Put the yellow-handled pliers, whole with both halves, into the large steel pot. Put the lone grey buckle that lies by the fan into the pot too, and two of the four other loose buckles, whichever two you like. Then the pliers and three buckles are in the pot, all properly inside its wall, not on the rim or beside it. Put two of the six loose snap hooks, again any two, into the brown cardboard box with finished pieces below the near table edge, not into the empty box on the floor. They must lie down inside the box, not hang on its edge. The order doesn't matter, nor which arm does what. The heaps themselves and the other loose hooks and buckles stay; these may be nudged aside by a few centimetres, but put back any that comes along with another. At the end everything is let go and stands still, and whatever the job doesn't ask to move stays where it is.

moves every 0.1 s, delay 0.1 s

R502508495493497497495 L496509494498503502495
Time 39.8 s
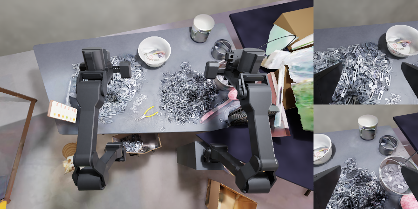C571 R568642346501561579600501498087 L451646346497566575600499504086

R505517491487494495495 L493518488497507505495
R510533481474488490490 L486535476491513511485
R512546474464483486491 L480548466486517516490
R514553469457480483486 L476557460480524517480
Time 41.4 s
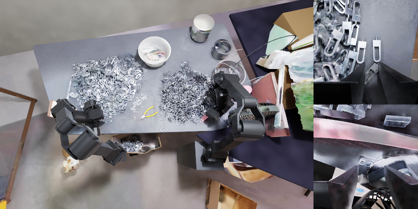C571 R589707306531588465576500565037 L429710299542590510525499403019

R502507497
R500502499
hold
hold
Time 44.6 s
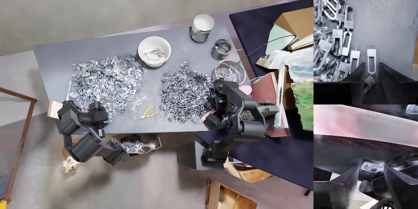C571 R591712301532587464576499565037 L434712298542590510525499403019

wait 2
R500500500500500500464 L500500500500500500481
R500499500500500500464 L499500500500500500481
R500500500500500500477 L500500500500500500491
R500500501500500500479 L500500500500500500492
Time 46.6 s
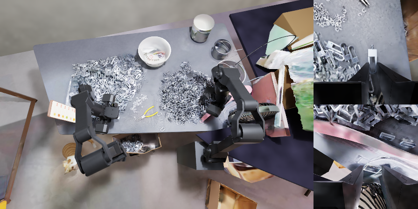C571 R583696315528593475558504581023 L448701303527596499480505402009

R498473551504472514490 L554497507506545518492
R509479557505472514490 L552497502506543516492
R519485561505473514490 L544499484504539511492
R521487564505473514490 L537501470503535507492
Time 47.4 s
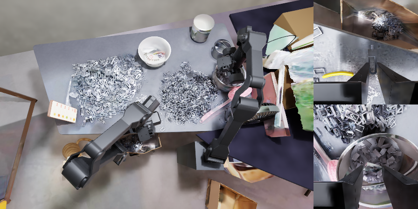C571 R592685358501600499489501599023 L482700287498600501404499472009

R502534507498497502490 L521515461500523500492
R501537503 L515524471500517500492
R500533500 L507538484501509500492
R500527500 L503547492501503500492
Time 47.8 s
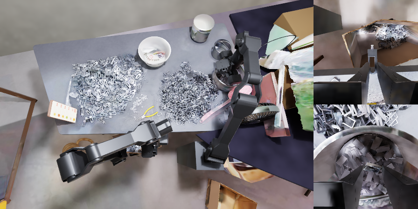C571 R593698361498600498485502599023 L490707273499600501400499501009

R500516500 L499552498
R500507501 L498551499501500500492
L496548500
L495545500
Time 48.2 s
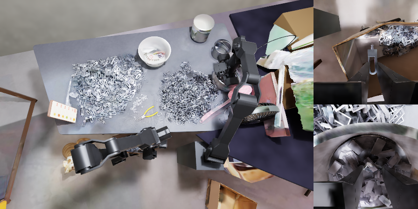C571 R593703361498600498485501599023 L490727271499600502400499503009

L492540501501499500492
L490536501502498500492
L482527501503494500492
L475520501505491500492
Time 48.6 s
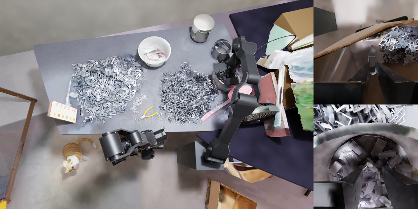C571 R593704361498600498485502599023 L486743272500600504400500500009

L470514501506489503492
L469510500506488505492
L470508500507489507492
L470507500507489509492
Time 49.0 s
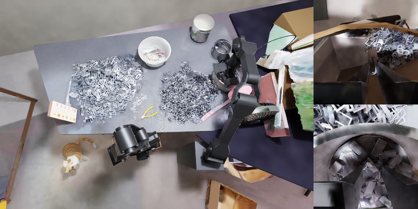C571 R593704361498600498485502599023 L475748272494599512401496485009

L474506500506491509492
L478505500505492508492
L487503499503495505492
L494501500501498503492
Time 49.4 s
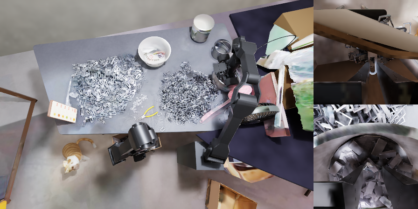C571 R593704361498600498485502599023 L466751272482597519404487473009

L497500500
hold
hold
hold
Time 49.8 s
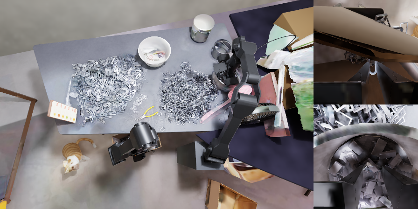C571 R593704361498600498484502599023 L465751272480596519405486472009

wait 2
R500499500500499500514 L500500500500500500514
R500500499500500500514 L500500500500500500514
R499491500500500500513 L505499500499502498513
R500482500 L511498501498503496500
R500465500 L520495500496507492500
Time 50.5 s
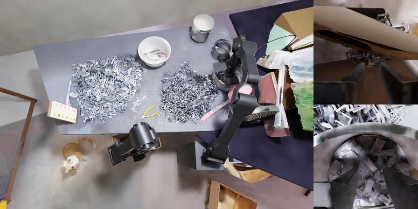C571 R593702361498600498484501599034 L466750273482597519404487473021

R499453499 L529493500494510489500
R491455496503499500500 L534491500492512490500
R485465492504498499500 L537490500492513492500
R474483487501497500500 L534484499493513496500
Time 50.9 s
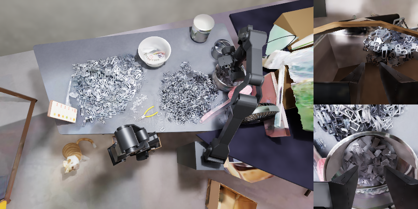C571 R591685360498600500483500599035 L477747272495599511401497488020

R467495482497497500500 L531479498494512498500
R462503479497497501500 L523469499496507499500
R461503480499496500500 L515462498497503500500
R462504480500496500500 L509453499
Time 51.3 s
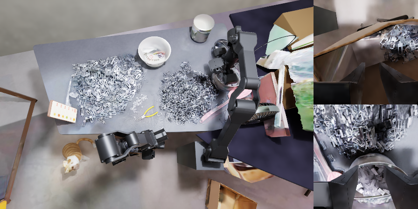C571 R578683353498600498479501598035 L488738272499600504400499502020

R461504480500496500500 L505448499
R462505479500497500500 L503444501499500500500
R461505479500496500500 L502443502
R460505479500496500500 L498448508499493499500
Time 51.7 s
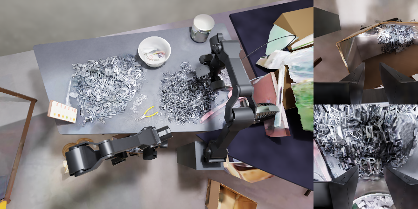C571 R562684346499600498473501596035 L490716272498600503400498502020

R462504480500497500500 L494454512499488499500
R462504480500497500500 L486469526499474499500
R461504480500496500500 L480482536499462500500
R461504480500496500500 L475492544500453500500
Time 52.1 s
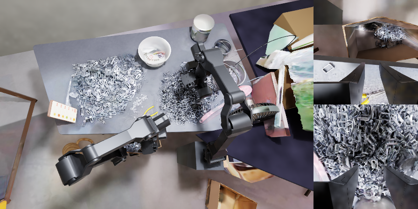C571 R546686338499600499469501595035 L486701279499600501403499477020

R461504479500496500500 L474495547500451500500
R461504480500496500500 L471496546500450500500
R461504480500496500500 L472496545501450499500
R462505480500497500500 L465497532502451497500
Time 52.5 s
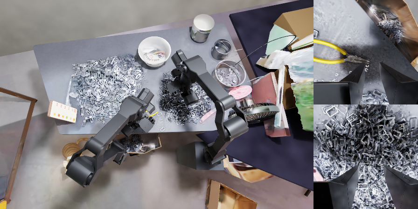C571 R530687330499600499463501593035 L475699298498600500440499420020

R461505480500497500500 L457498521503451495500
R461505480500496500500 L445500501504451493500
R461504479500496500500 L438500487506452492500
R461504480500496500500 L434501479507452491500
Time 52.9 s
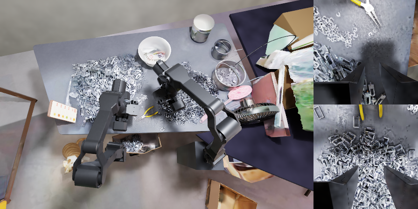C571 R514689322500600499458501591035 L456698304504600506505506400020

R461504480500496500500 L433501478508453490500
R462505480500497500500 L433501478508453490500
R461505480500497500500 L433500479509453491500
R463512482500496500500 L437504482508453491500
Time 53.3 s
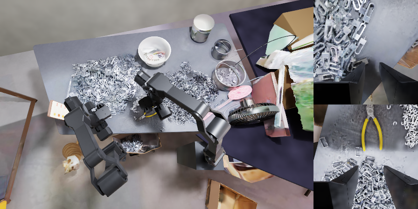C571 R499692314500600499454501589035 L429698295509597521567510426020

R466518483500496500500 L439507486508452491500
R471527485500496500500 L449515493508454491500
R473532486500497500500 L456520498508456491500
R481530490 L472520503506469493500
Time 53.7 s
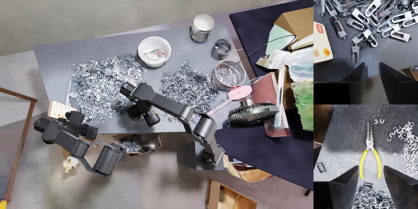C571 R486700307500600499449501586035 L406703290502594535598505483020

R487524493500498500500 L481517504504479495500
R494513497 L492511503501490498500
R498507499 L497505501500496499500
R499502500
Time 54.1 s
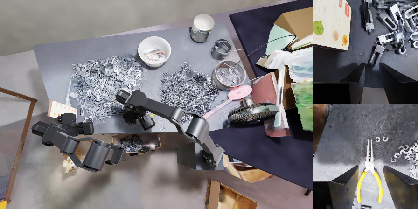C571 R481708305500600499448501585035 L399709291497592538599499511020

hold
hold
hold
R501501500500499500495 L500502501501502500508
R502502501500499500495 L501503502502505500508
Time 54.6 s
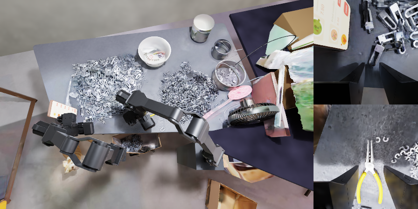C571 R481709305500600499448501585033 L399709291497592538599499510022

R502503501 L502504503503506500500
R502503500 L502504502502506500500
R502502500500499500500 L502503502502504500500
R501502499 L501503501
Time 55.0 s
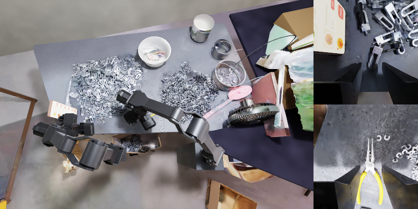C571 R482710305501600499447501585030 L400710292500591541600499503029

R501502500 L500504502
L500504502
R500502500 L500505502
R500502500 L500505502
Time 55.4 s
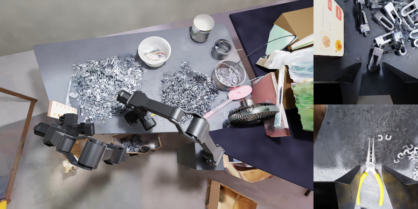C571 R482711305500600499446501584030 L400712293500591542600499501029

R500503500 L500504502
R500503499 L500504502
R501503499 L501505501
R500500500 L500500500
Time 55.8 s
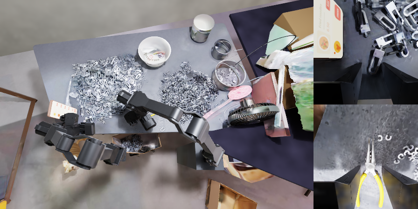C571 R482711305500600499446501584030 L400713294500591542600499502028

R500500500 L500500500
L500499500
L500498499
hold
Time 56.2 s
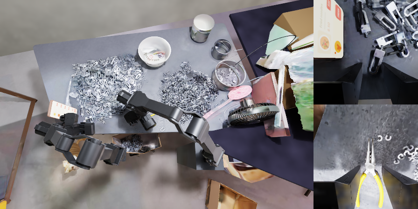C571 R482711305500600499446501584030 L400713294501591542600498502027

hold
hold
hold
R500503500 L501500500500499501472
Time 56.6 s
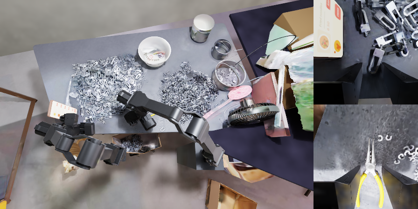C571 R482711305500600499446501584030 L400713294501591542600498502027

R501505499 L501500500500499501472
R501504499500500500470 L501500500500500500486
R500502500500500499470 L500500500500500499491
R500500501500500500485 L500498500500500500491
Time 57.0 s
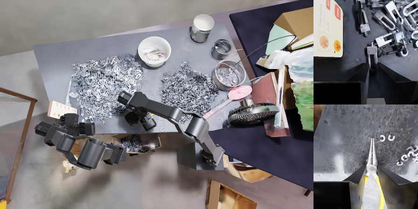C571 R482713305501600499446501584016 L400712293500591542600499502009

R500499500500500500487 L499496500500500501491
R500497500500500500487 L499491500
R500496500500500500487 L500486500
R499490501 L500484500
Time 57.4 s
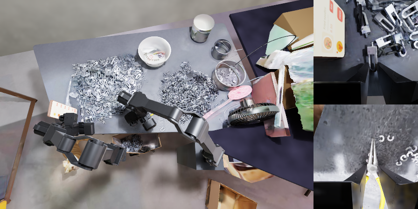C571 R482712305501600499446501584015 L400710293500591542600499502009

R500485500 L500485500
R499483500 L500491500
R500485500 L500497500
R500491499
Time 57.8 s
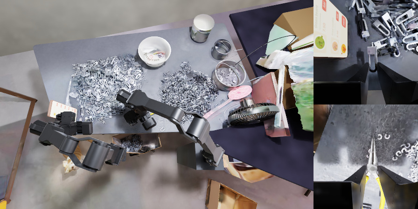C571 R482707305501600499446502584015 L400705293500591542600499502009

R499497500
hold
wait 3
R506494503 L509498500498500500491
R513487506 L517494501496501501491
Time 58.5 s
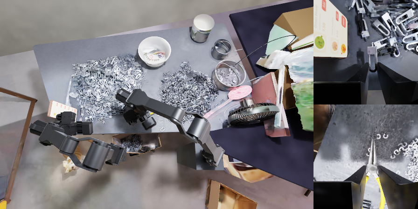C571 R482706305501600499446501584015 L400705293500591542600500502009

R526474512 L534491504497509502491
R537466517 L547489508499518503491
R545464522 L555493512497532506491
R550468524 L556497515494541509491
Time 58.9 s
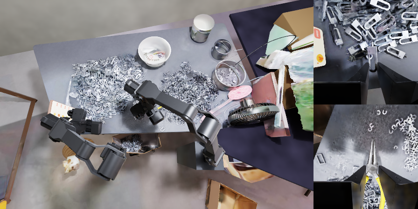C571 R493695311500600499446501584015 L415702296503592538599503484009

R557479527 L556499516492547511491
R561487528 L556500516492548511491
R563494529 L555500514491549511491
R564494531 L554499513491548511491
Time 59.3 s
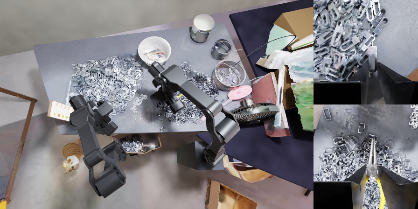C571 R516687322500600499446501584015 L438701302510597524567511427009

R565496531 L553500510491548511491
R564496531 L553500509492548511491
R564496530 L551500504493549511491
R564495531 L548501500493549510491
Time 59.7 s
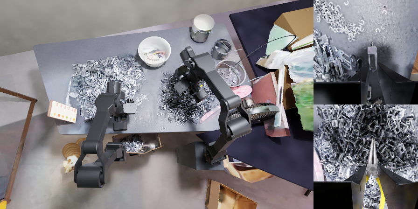C571 R542685334499600498447501584015 L459701306505600506504506400009

R565495531 L541502485496549507491
R565495531 L536502471498550504491
R564495531 L531503459499550502491
R564496531 L529503453499551501491
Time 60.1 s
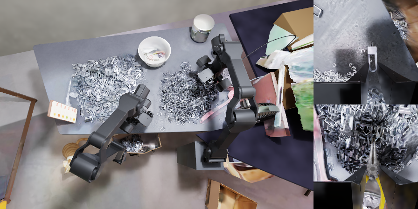C571 R569683347499600498447501584015 L476702298498600500438499421009

R560499529501500500490 L528504451499550500491
R554502527502499500490 L527504452499549500491
R537514518 L522513460500540500491
R523524511498500500490 L517521469501532500491
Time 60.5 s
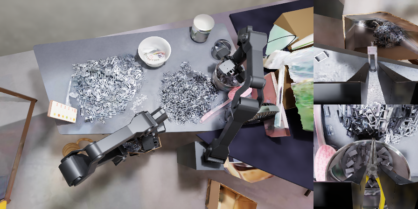C571 R592684357499600499446500584015 L487704279498600500402498479009

R508535505 L509535483502518500491
R503538502 L504545492502508500491
R500535500 L499550497
R500528500 L498550499502500500491
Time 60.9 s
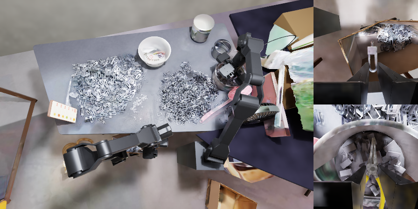C571 R595698359498600497446501584015 L490718272498600502400498502009

R499516500 L496547500
R500508499 L496544501
L492539500501499500491
L489535501502497499491
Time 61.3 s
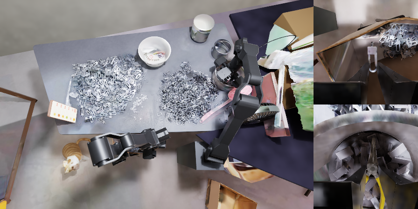C571 R595704359498600497446502584015 L488737272498600504400498502009

L481526501503494500491
L475519501505491500491
L471513501506489503491
L470510501507488504491
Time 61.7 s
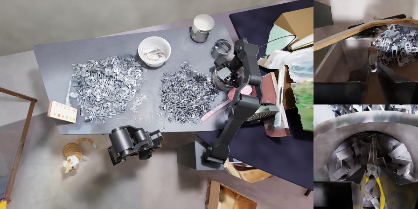C571 R595704359498600497446502584015 L481747273498600509400498493009

L471508500507489507491
L470507499506489509491
L476505500505491509491
L479504500505493508491
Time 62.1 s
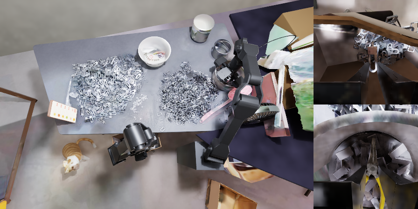C571 R595704359498600497446502584015 L469750273486598517403490477009

L488503499503496505491
L495501500502498502491
hold
hold
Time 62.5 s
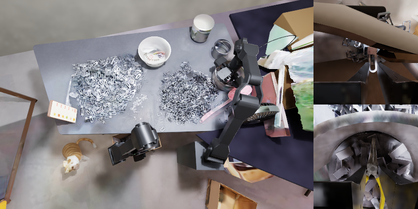C571 R595704359498600497446502584015 L465751273480596521405486472009

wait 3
R500500500500500500514 L500500500500499500514
R500499500500500500514 L500500500500500500514
R500491500500500500513 L505499500498502498513
R501483500 L511498501497504496500
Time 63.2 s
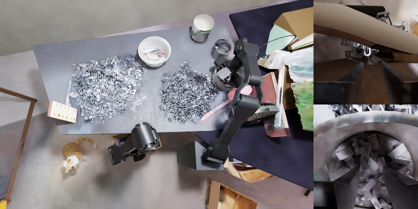C571 R595703359498600497446501584028 L465751273480596521405486472024

R499467500 L521495501495508492500
R499454500 L531494500493510489500
R492456496502500500500 L536491500492513490500
R486464492503501500500 L539489501492514492500
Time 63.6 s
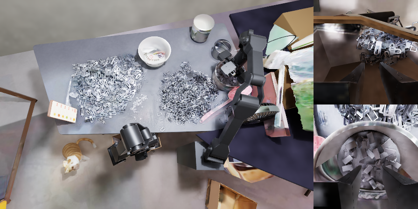C571 R595689358498600498446501584027 L474749273492599514401495484021

R474483486501502500500 L535483500493513496500
R466495481498502500500 L531477499494511499500
R459505476497502501500 L521466499497506500500
R459506477499503500500 L513457498498503500500
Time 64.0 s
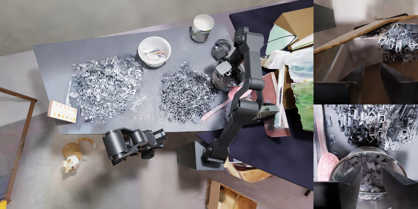C571 R584683353498600498448501585027 L487741272498600506400498500021

R459506477500503500500 L506450499
R459507477500503500500 L505445500498500500500
R458507476500503500500 L502442502
R459507477500503500500 L500441504497499500500
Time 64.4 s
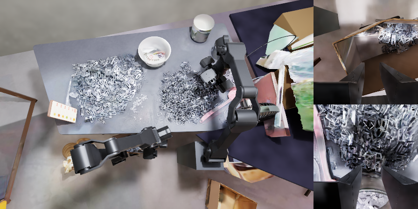C571 R567685343499600498451501587027 L490721272498600504400498502021

R459507477500503500500 L491453516498492500500
R459507477500503500500 L484463528498486499500
R459507476500503500500 L475477543499479500500
R458507476500503500500 L470485553500474500500
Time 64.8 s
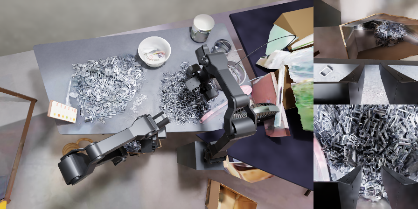C571 R550688334499600498455501589027 L486703281498600500401498487021

R458507476500503500500 L465492556500471500500
R459507476500503500500 L464492555501471500500
R460507476500503500500 L456492537500472500500
R459506477500503500500 L449491521500471500500
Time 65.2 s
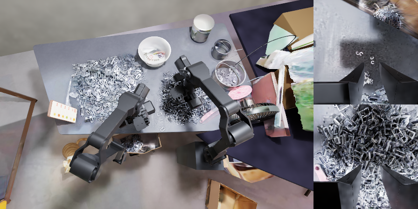C571 R533690325499600499459501591027 L472699302499600500413499450021

R459507478500503500500 L442492501500471500500
R459508477499503500500 L437491490501471500500
R462515478500503500500 L434491483500471500500
R466521481500503500500 L434491481500471500500
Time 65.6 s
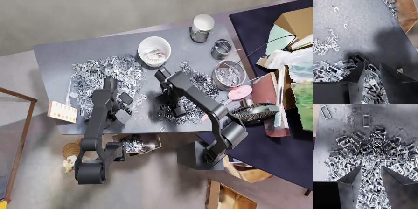C571 R517693316500600499462501593027 L448696303499600499441499420021

R471529484500503500500 L434491482500471501500
R475533486 L434491483500471501500
R482530489500502500500 L444492485500475500500
R488524492 L452493487500478500500
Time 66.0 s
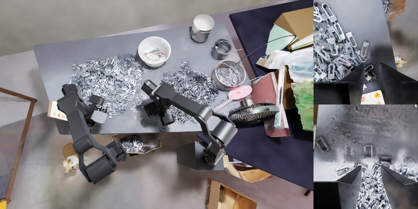C571 R506704310500600499466501594027 L422692296499600499477499403021

R494514496 L472496493501488500500
R498507499 L486498496501494500500
L496499499
hold
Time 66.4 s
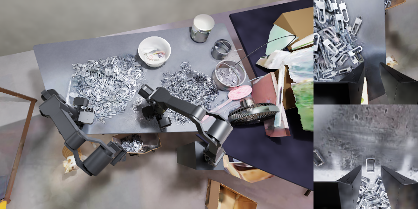C571 R504709309500600499466500594027 L411691293499600499493499400021

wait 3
R499501499
R499503498500499500500
R499504497
R500503498
